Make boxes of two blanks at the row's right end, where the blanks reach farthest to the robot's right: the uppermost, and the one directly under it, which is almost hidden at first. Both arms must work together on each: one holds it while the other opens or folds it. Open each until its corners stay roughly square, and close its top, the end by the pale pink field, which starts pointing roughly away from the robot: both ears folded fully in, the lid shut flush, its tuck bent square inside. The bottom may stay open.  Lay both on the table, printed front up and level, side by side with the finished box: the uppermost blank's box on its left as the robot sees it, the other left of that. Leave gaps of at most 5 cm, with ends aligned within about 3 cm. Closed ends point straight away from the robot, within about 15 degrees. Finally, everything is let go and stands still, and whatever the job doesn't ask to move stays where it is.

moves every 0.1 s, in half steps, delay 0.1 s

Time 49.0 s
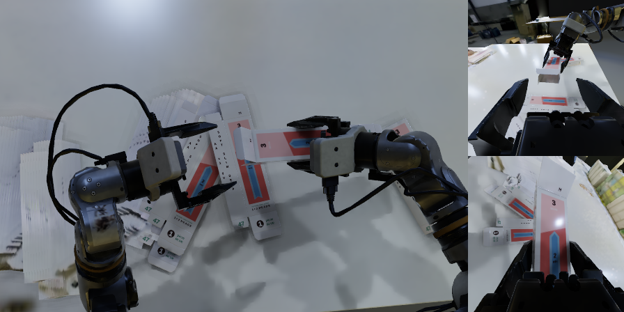C575 R522700310420556523497459591051e579674257 L500683302592525532530509405076e457703258

R510510494504490500490 L514512495494510494500
R512510497504490500490 L514510495494508492500
R512510497504490500490 L512510497494508492500
R510508496504490500490 L510512496494508494500e490500494
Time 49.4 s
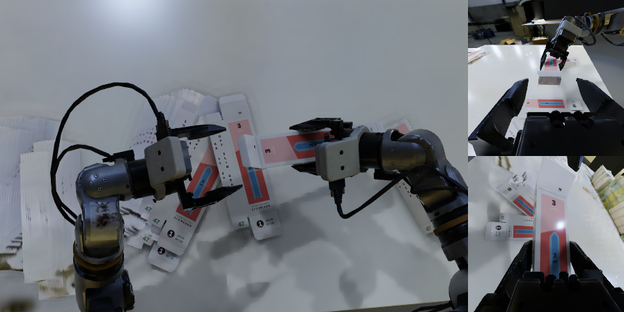C575 R523702309419555519491456590051e579675257 L503684301594523526525506403076e456703257

R508506496502494500490 L506508498494504496500e484498493
R506504498 L500506496
R504502498
L496502500
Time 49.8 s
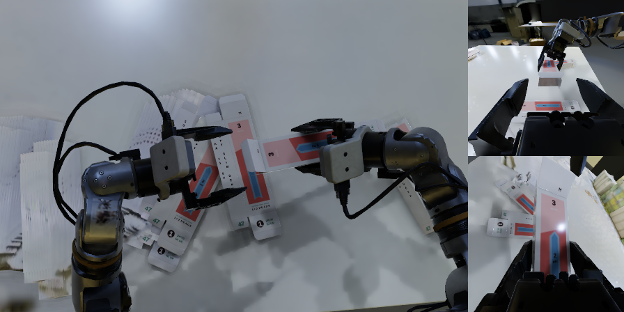C575 R524702309418555517488455588051e578676258 L505685300595521523523503403076e455703257

L496502500
L496502502
L496502502
hold
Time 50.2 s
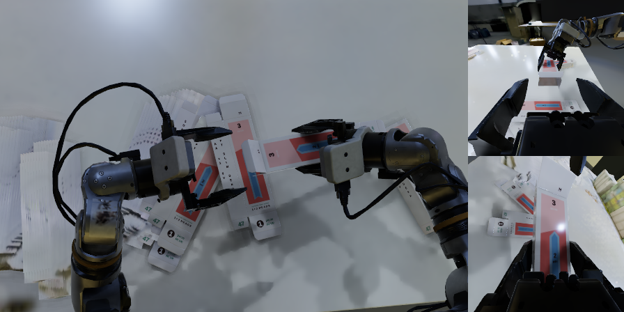C575 R524703309418555517488455589051e578676258 L505685300595521523523503403076e455703257

hold
hold
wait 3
L502516500500502502500
L504532500
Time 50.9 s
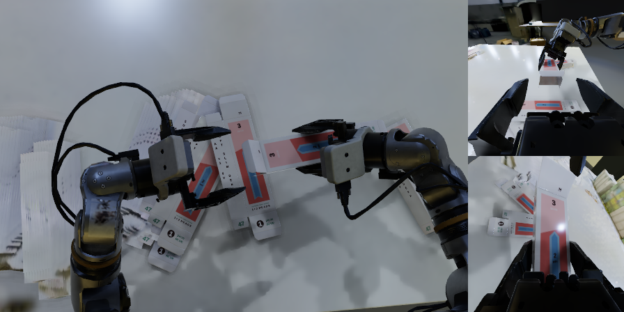C575 R524703309418555517488455589051e578676257 L504686301595521523523502403076e455703256

L504528500500500504500
L512524503
L516522505502500504500
L518524505e498502496
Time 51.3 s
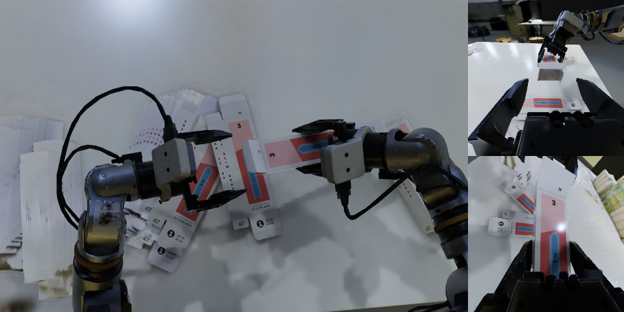C575 R524703309418555517488455589051e578676257 L505690301595522523523502403076e455705254

L512516503e494498498
L514508499
L518504499
L520504503
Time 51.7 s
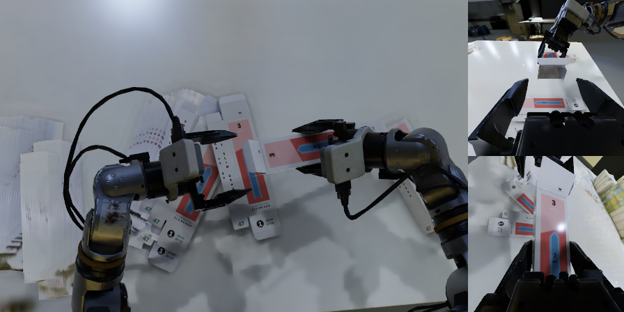C575 R524703309418555517488455589051e578676257 L506693302594524523523503403076e454705254

L520504503
L520504505
L516502503
L510500502502502502460
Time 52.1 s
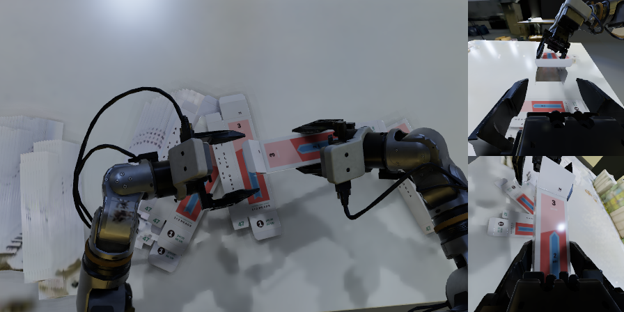C575 R524703309418555517488455589051e578676257 L509694302595523523523502403076e456705254

L506498500502502502460
L504498500502500502465
L504498498502500502483
L504498498502502502494
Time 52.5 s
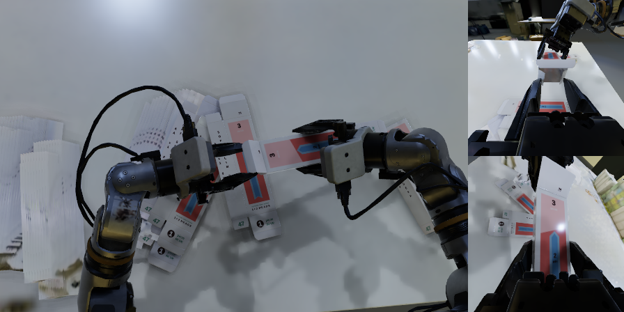C575 R524703309418555517488456589051e578676257 L510694302594524523523502403031e456705255

hold
hold
hold
hold
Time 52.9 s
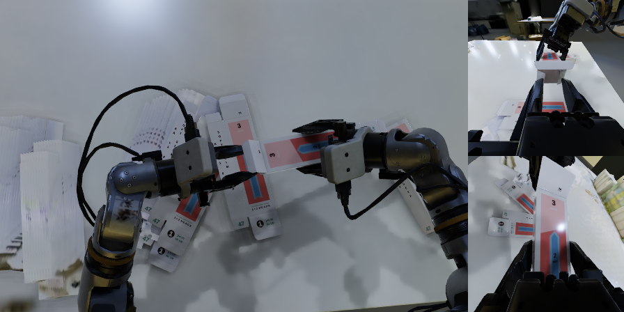C575 R524703309418555517488455589051e578676257 L510694302594524522522503403028e456705255

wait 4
L504500502
L508502502
L510502502
L512504503
L508502502
L506502502
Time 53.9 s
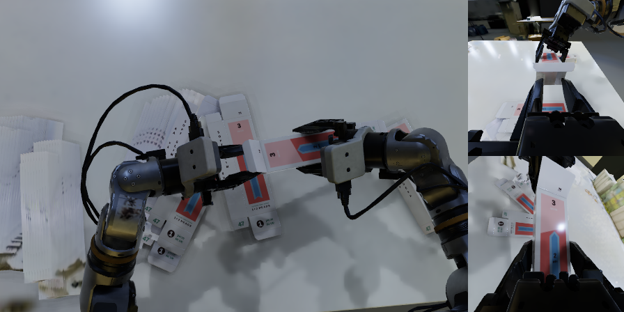C575 R525703309418555517488455589051e578676257 L512694302594525522522503402028e457705255

hold
hold
L480494493
L456488488
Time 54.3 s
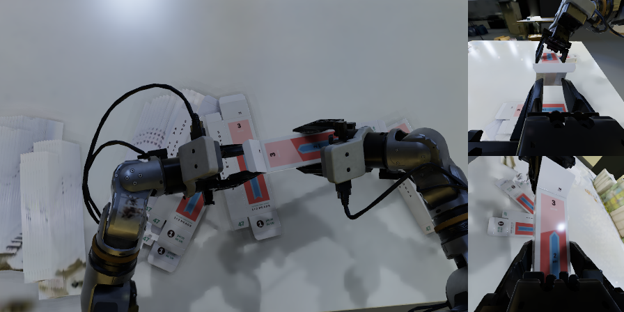C575 R525703309418555517488455589051e578676257 L512694303594525522522503402028e457705255

L439482485
L435478483
L459462486
L480446491
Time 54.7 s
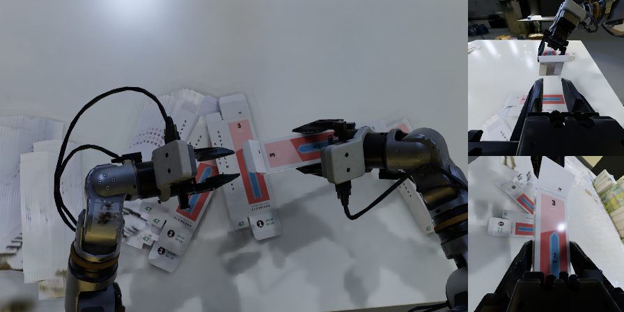C575 R524703309418555517488455589051e578676257 L503692301594525523522504403028e452703254

L506438496
L514442501
L532468505
L546490510
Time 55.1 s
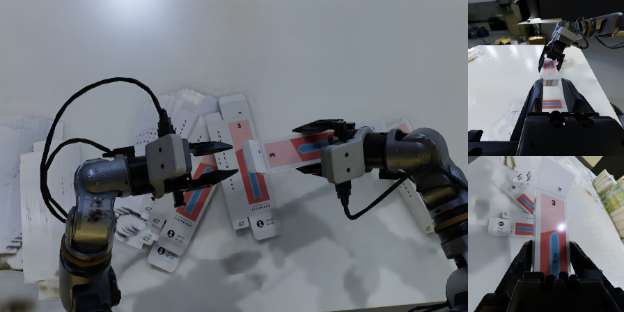C575 R524703309418555517488455589051e578676257 L504681300594524522522505402028e452699259

L542522510
L528538511
L502550508
L484554501
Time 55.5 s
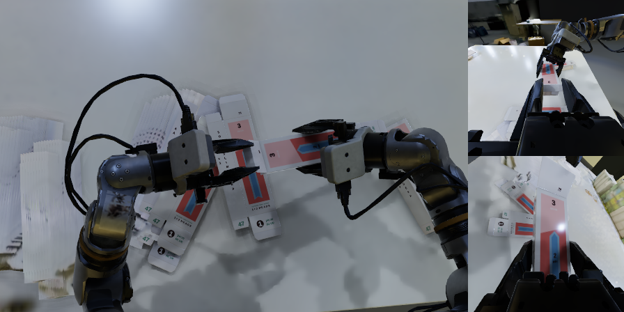C575 R525703309418555517488456589051e578676257 L510684301595524521521503402028e456700260

L492560504e486522463
R496492502 L508562506e495520472
R498496500 L514538507
L512518503
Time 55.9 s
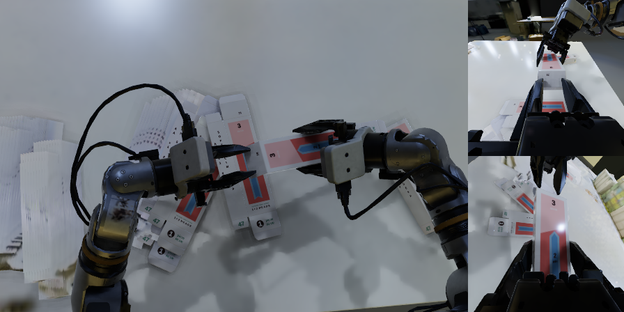C575 R525703309418555517488456589051e578676257 L509692302594525522522504403028e454704255

L506508502
L506506502
L508506502
L506504502
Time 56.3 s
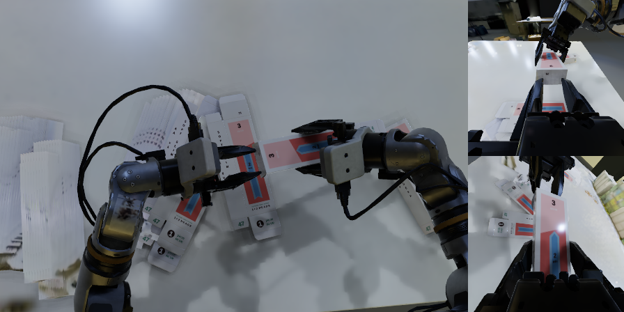C575 R524703308418555517488455588051e578676257 L512695302595524522522503402028e455705255

L502502502
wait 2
L490496498
L480490495
L474486495
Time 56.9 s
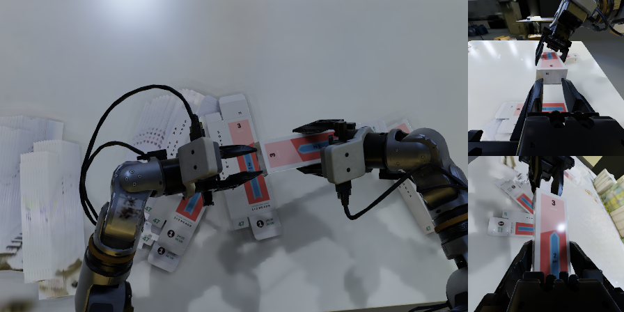C575 R525703309418555517488455589051e578676257 L511695302594525522522503403028e455705255

L482488495
L486490495
L484492495
L482492495
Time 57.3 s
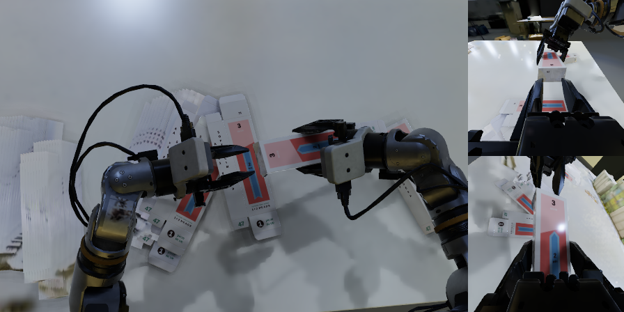C575 R524702308418555517488455589051e578676257 L509693302594525522522504403028e454704255

L482490495
L482490495
L484494495
L490496498
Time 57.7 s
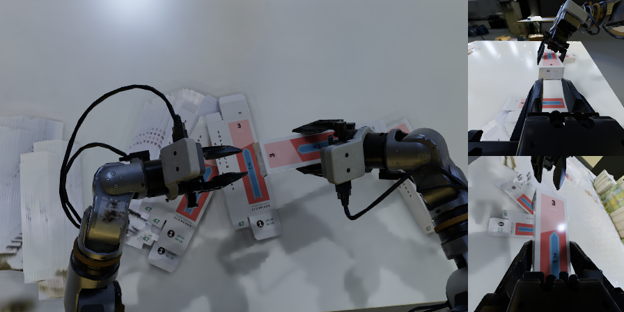C575 R524703308418555517488455589051e578676257 L506692301594525522522504403028e452703255

L494498498
L496500500
L496500500
L496500500
L496500500
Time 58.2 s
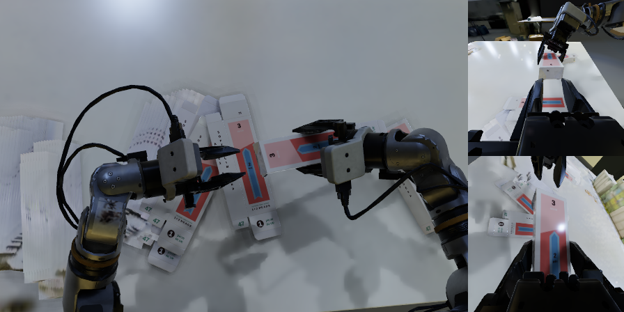C575 R524703308418555517488455589051e578676257 L506691301594525522522504403028e452703254

hold
hold
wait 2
R508500498496514500490 L475488487506498502500
R516502495492526500490 L451474474514496507500
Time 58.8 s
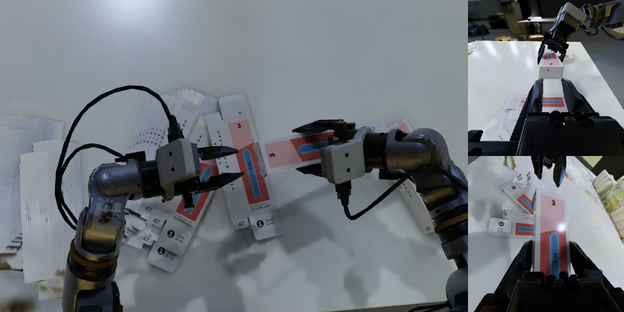C575 R525703309418555518489456589051e579675257 L505691301594525523523504403028e451703254

R514500495492524500490 L455474476514496507500
R512494495492528502490 L467478485524496511500
R516494495492534502490 L472486493529494515500
R524496491488542501490 L468490495539492522500
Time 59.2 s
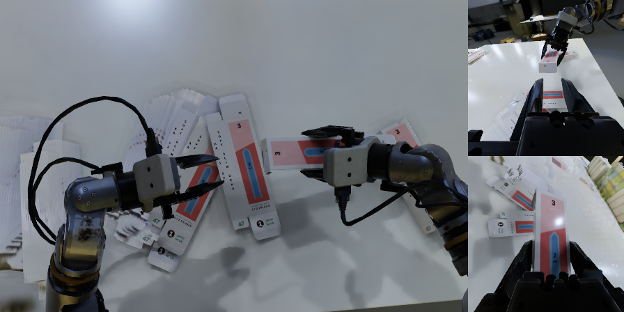C575 R528704308423558528503460592051e582673252 L498688297592527527524514404028e446702250

R518496491490540504490 L470490499541490522500
R520498491488542503490 L470492501541490524500
R522498491488542501490 L470490503541490524500
R524498491488542501490 L470492503541490524500
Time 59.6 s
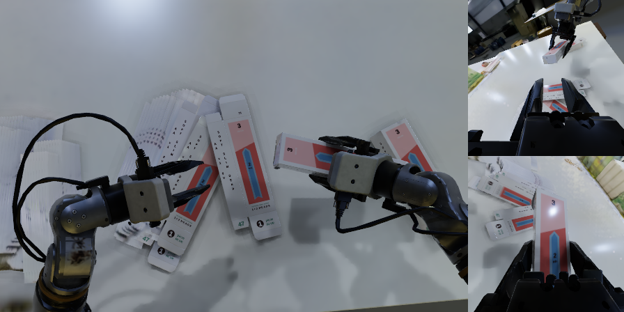C575 R533704306432560542526466590051e585667245 L493687296587532537524538411028e443702246

R524500491488542501490 L472492505543490522500
R524502491488542501490 L472492505543488522500
R526504491488542501490 L472492505543488524500
R527508489486544501490 L472492505543488524500
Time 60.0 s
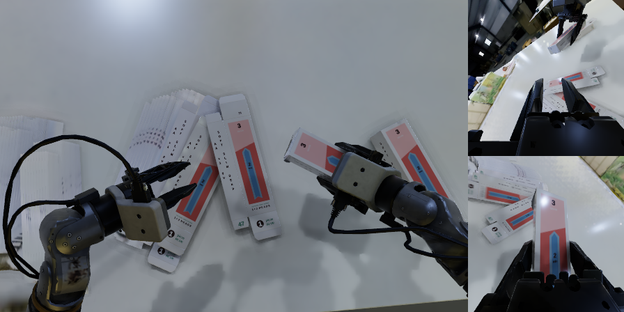C575 R537704305444563554548472583051e586661241 L489686295581532549522561424028e441702240

R529510489486544501490 L472494505543490524500
R529512487486544499490 L472494505541490524500e490498464
R531514487486544499490 L472492503541490524500e490498464
R531518487486542499490 L474492503541490524500
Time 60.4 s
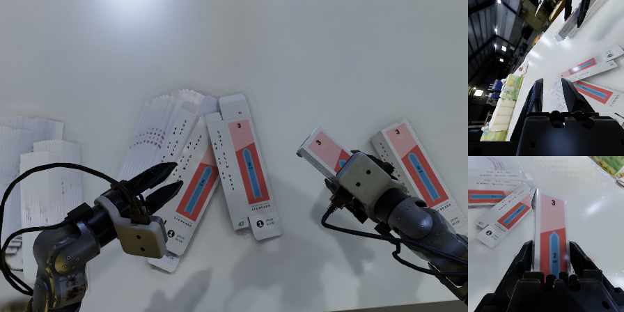C575 R541705303459567562568477570051e586657239 L484686295574530561516580442028e440703234

R533520487486544499490 L474492503543490524500
R533522485486544499490 L472492503543490524500
R533524485486544499490 L472494503541490524500
R533524487486542499490 L470496503541488524500
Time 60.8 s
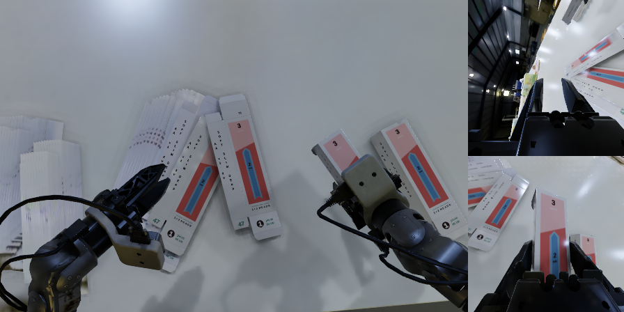C575 R546708301473572565582481555051e586657239 L481685295568524569508592461028e439703229

R531526485486542499490 L472496503537490522500
R523522489488530499490e504522504 L480498501525492515500
R519520489490524500490e502522502 L484498501521494513500
R520514493492522500490 L484500501519494513500
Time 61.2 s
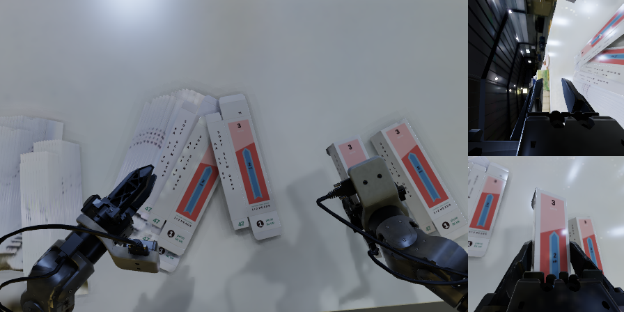C575 R550712299489577563592485535051e587659240 L477684296561515578497599483028e441705225

R522510497494524498490 L484502501519494513500
R518512495494522498490 L486502501518494511500
R512510497496514498490 L484502499520494511500
R510508496496506498490 L480502499523492513500
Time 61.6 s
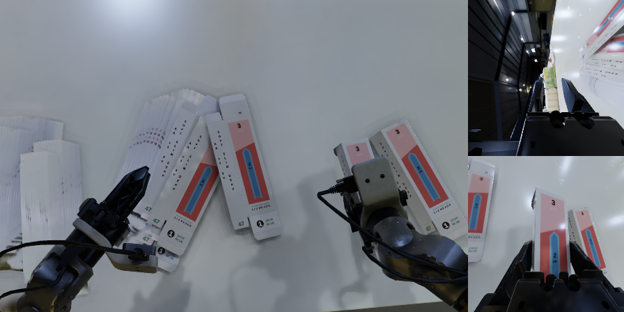C575 R552713298496578562596485525051e587662240 L475684296558510581490599495028e442706223

R506504498 L480502499523492515500
R506504498 L486504501514496511500
R506504498 L494504502506498506500
R506504500 L496506500
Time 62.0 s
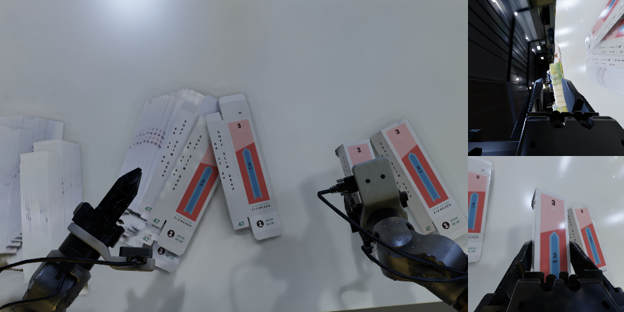C575 R552713298497579561596485524051e587662241 L472684296556504583483598507028e443707222

R506504498 L498504500
R504502500
L498504500
hold
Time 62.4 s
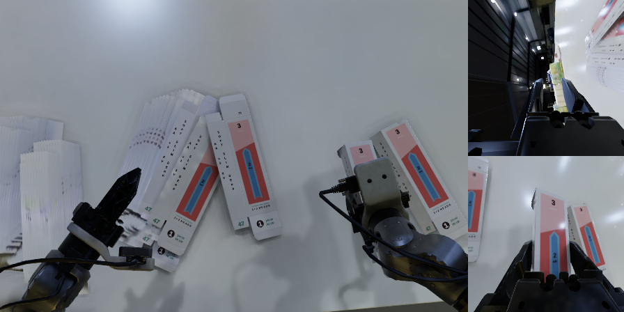C575 R553714298498579561596485523051e587662240 L472684296555504583482598507028e443707221

hold
hold
hold
R501512518
R502522534
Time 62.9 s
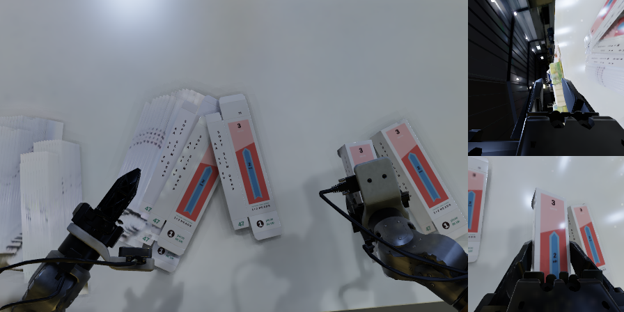C575 R553714298497579561596485523051e587663241 L472684296555504583482598507028e443707221

R506524536
R515526527
R513526521
R509522518
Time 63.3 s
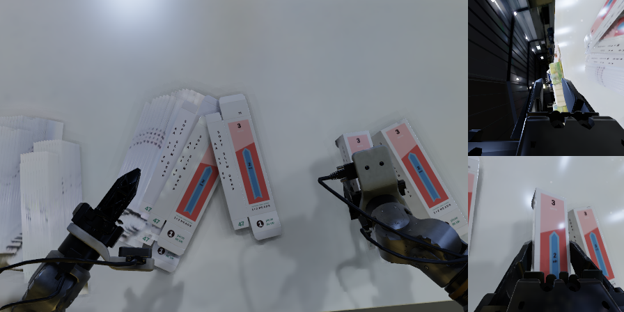C575 R553719303497580560596486523051e586668244 L472684296555504583482598507028e443707221

R507516516
R505512514
R503508512
R504510508
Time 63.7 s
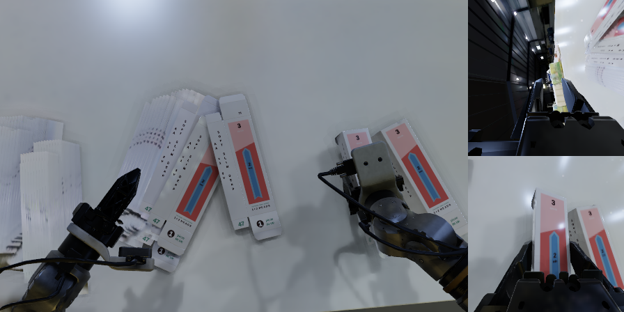C575 R554722305497580560596486523051e585672246 L472684296555504583482598507028e443707221

R502510506e498520498
R500508504e498520496
R500500506504500500514
R502494506504500498510
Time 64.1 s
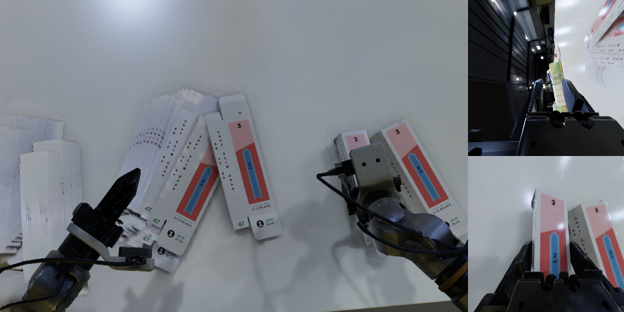C575 R554725305497580559596486523052e585674246 L472684296555504583483598507028e443707221

R498494504504500498512
R498494504504500498505
R498494504
R496494504
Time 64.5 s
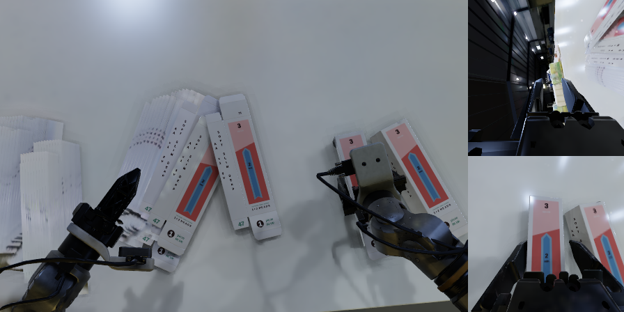C575 R554725306498580560596485522065e585675246 L472684296555504583483598507028e443707221

R498494504
R498494504
R500496502
hold
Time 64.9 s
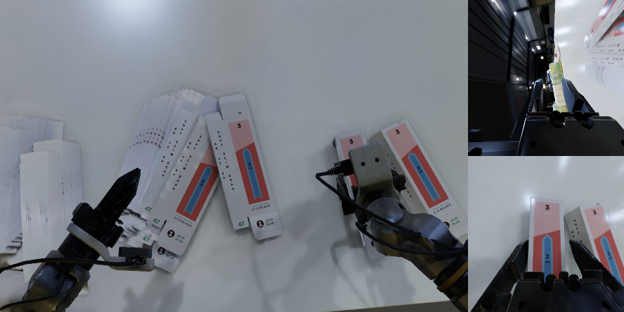C575 R554725306498580561596485522065e584675246 L472684296555504583483598507028e443707221

hold
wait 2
R498486500
R494472498
R488456501
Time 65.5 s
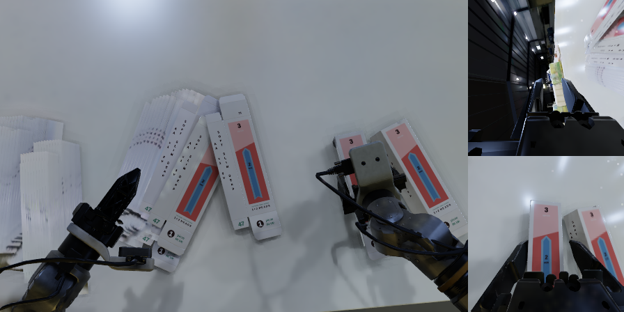C575 R554723307499578562596484522065e585674246 L472684296555504583483598507028e443707221

R482450503
R458460508499498512517
R436474509501496522517
R430486509501496524510
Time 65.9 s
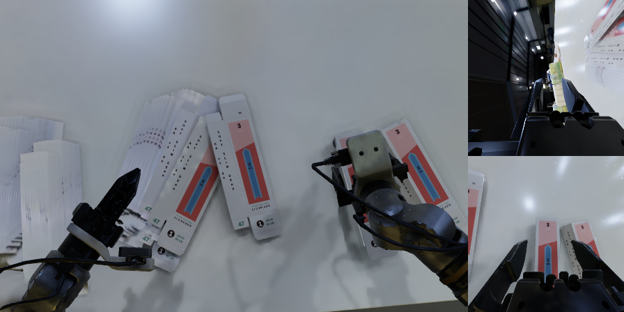C575 R550715309496577563596486523076e584672249 L472684296555504583483598507028e443707221

R427490513503498524500e477542529
R423494515505498522500e469550531
R429496515505498518500
R435496517505500514500
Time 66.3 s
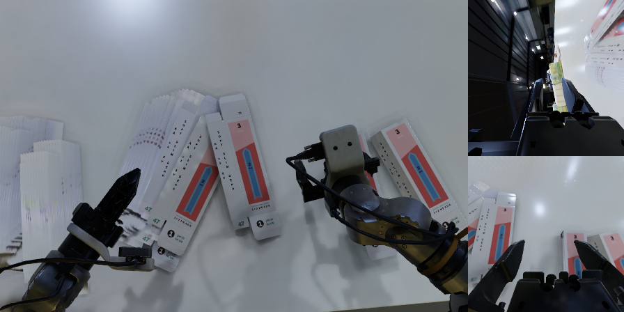C575 R536713311483574565597500525081e579679254 L472684296555504583483598507028e443707221

R431496519507502514500
R431502515505500514500
R431504515505500512500
R431506513505500512500e447542522
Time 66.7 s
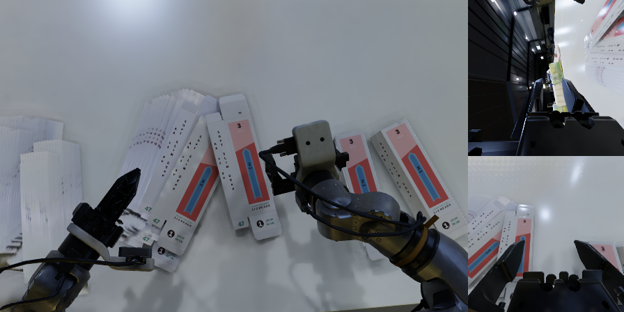C575 R524712314477570568597508525081e573685258 L472684296555504583483598507028e443707221

R431506511504498510500e445542518
R460504508504500506500
R474508505
R470510499500498500500
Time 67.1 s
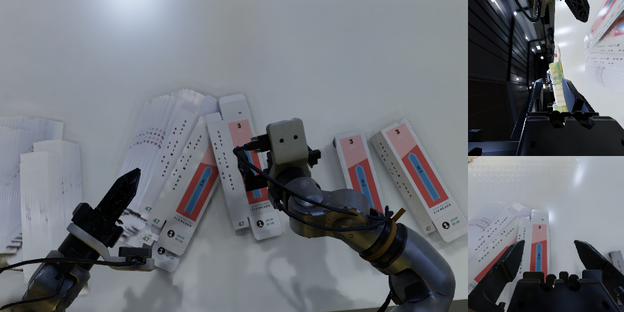C575 R514713315473567569596513525081e566691261 L472684296555504583483598507028e443707221

R464514494
R470512495
R472510495
R474508495e478516501
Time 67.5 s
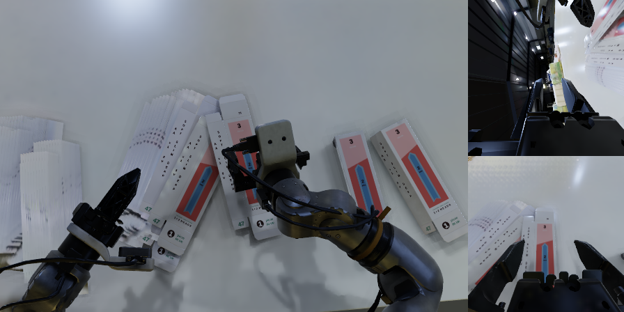C575 R510716315473568569596513524081e562693262 L472684296555504583483598507028e443707221

R476506495500498502500e478516499
R478506495
R482506497
R482504495
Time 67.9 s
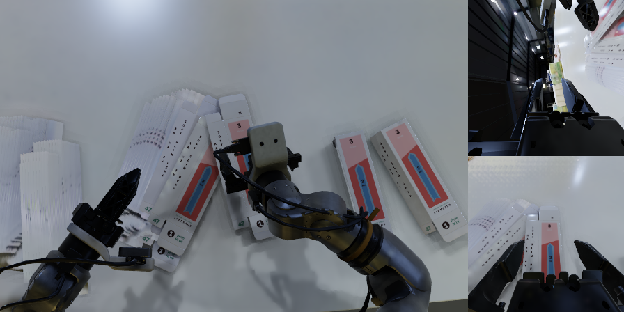C575 R507717315473567569596514524081e559695262 L472684296555504583483598507028e443707221

R486504493
R488502493
R488500493
R488500493
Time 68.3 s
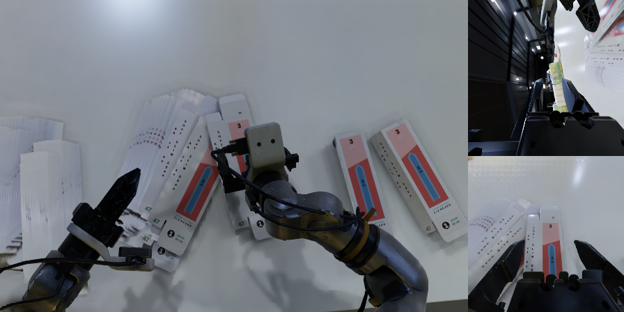C575 R507717315474567569596514524081e558696262 L472684296555504583483598507028e443707221

R488500493
R490500496
R494498498
R496498500
